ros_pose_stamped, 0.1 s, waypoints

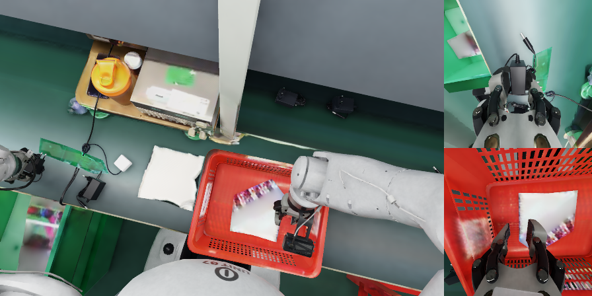R 219 -157 61, -44 0 -90, 2 100 -1, 34. L 196 606 62, 5 26 -96, 98 -18 0, 30. Camera 229 30 897, 17 4 -98, 23 -97 0
right_pose: {position: {x: 0.2190, y: -0.1567, z: 0.0609}, orientation: {x: -0.011, y: -0.974, z: 0.000, w: 0.228}}
right_gripper: {position: 0.0340}
left_pose: {position: {x: 0.1958, y: 0.6058, z: 0.0616}, orientation: {x: -0.760, y: -0.636, z: -0.104, w: 0.084}}
left_gripper: {position: 0.0304}

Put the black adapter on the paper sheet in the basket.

right_pose: {position: {x: 0.2697, y: -0.2154, z: 0.1403}, orientation: {x: -0.165, y: -0.959, z: -0.040, w: 0.227}}
right_gripper: {position: 0.0407}
left_pose: {position: {x: 0.2207, y: 0.4954, z: 0.0910}, orientation: {x: -0.899, y: -0.436, z: -0.030, w: 0.013}}
left_gripper: {position: 0.0068}
